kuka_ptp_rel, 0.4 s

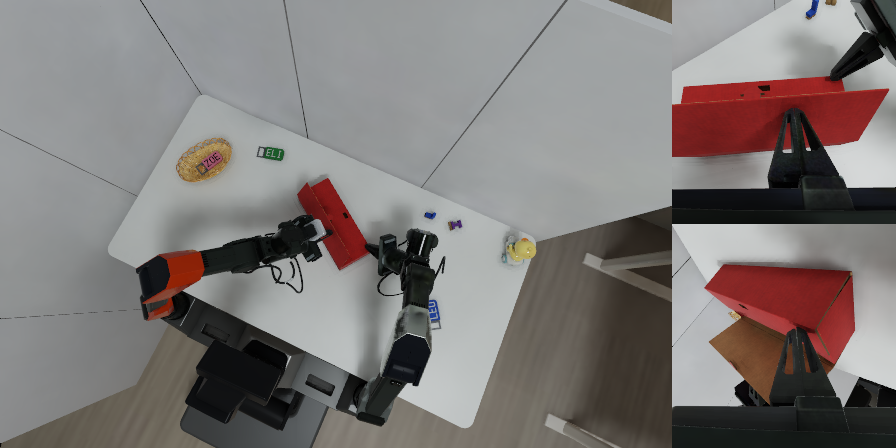R joints 9 120 -89 36 43 73, 396 -155 77, 15 71 -69, -77 -35 -53, 0. L joints -47 116 -87 5 6 -2, 375 -40 143, 62 -54 -58, -66 -75 0, 0. Camera 224 -130 1103, 19 8 -98, 41 -91 0

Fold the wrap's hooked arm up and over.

R: PTP_REL {A1 -0.02, A2 -0.11, A3 0.20, A4 -0.07, A5 0.01, A6 -0.03}
L: PTP_REL {A1 0.68, A2 5.71, A3 -5.34, A4 -0.42, A5 -0.55, A6 0.37}
